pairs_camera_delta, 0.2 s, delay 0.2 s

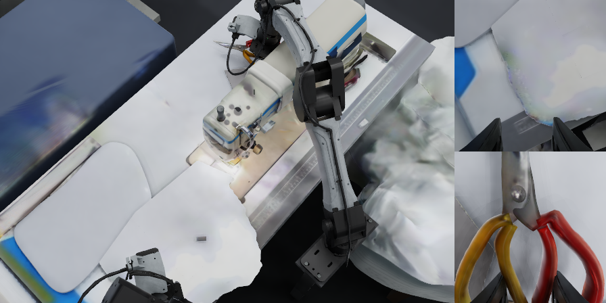R 94 -274 1323, -12 24 96, 33 -91 26, 35. L -147 276 918, -29 5 96, 92 -24 29, 39. Camera 1128, 0 -43 -90

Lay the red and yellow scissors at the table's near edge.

R: position x=-4 y=-16 z=-18 rotation rx=+3.1 ry=-1.0 rz=+0.4 grip=-23 | L: position x=+0 y=+0 z=+0 rotation rx=+0.0 ry=-0.1 rz=+0.1 grip=+1
